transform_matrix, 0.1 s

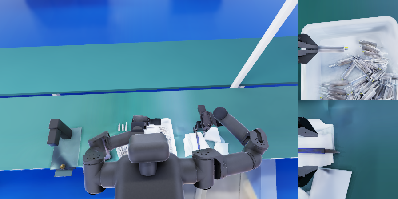R 331 -369 94, 0 1 -100, 0 -100 -1, 58. L 377 28 94, 16 -7 -98, -98 5 -17, 3. Camera -119 -12 1290, 52 0 -85, -4 -100 -2
right matrix: 1.000 0.002 0.001 0.331 0.002 -1.000 0.006 -0.369 0.001 -0.006 -1.000 0.094; gripper: 0.058
left matrix: -0.061 -0.984 0.165 0.377 -0.996 0.050 -0.073 0.028 0.064 -0.169 -0.984 0.094; gripper: 0.003

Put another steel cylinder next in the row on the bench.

left matrix: -0.401 -0.907 0.132 0.400 -0.914 0.385 -0.131 0.058 0.068 -0.173 -0.983 0.107; gripper: 0.000
